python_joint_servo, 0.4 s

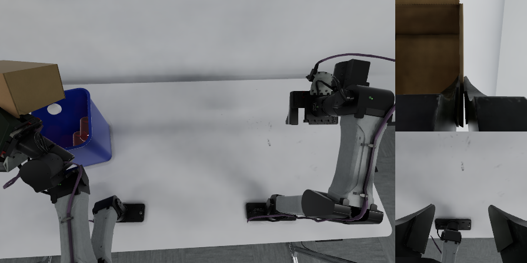R joints -11 86 109 -87 -5 -10, 277 -354 298, 45 0 -89, 1 -100 0, 87. L joints 21 41 38 38 -32 -113, 216 461 480, 46 75 48, -76 5 64, 5. Camera -16 8 864, 41 -2 -91, -1 -100 2
right.servo_j([-0.193, 1.505, 1.910, -1.519, -0.094, -0.182])
right.gripper.move(0.087)
left.servo_j([0.371, 0.721, 0.656, 0.665, -0.564, -1.966])
left.gripper.move(0.005)

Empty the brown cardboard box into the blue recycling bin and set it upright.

left.servo_j([0.335, 0.711, 0.635, 0.809, -0.672, -1.990])
left.gripper.move(0.000)
